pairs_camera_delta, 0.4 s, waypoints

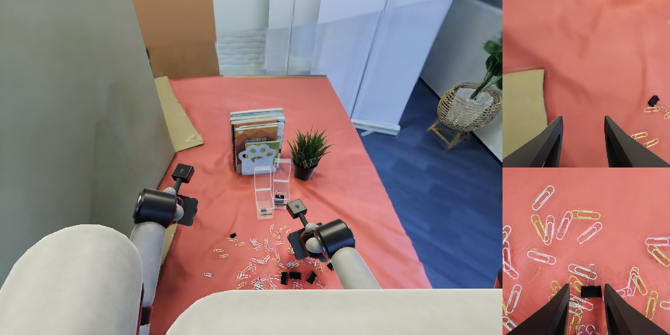R 135 219 722, -19 34 92, 91 -28 29, 29. L -173 117 682, 14 21 97, 97 18 -18, 35. Base. Camera 693, 0 -70 -71

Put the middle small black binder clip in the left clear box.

R: position x=+0 y=+4 z=+4 grip=+1 | L: position x=+0 y=+0 z=-1 rotation rx=+0.0 ry=+0.1 rz=+0.0 grip=-1 | base forward=+0 left=+0 turn_left=+0.0
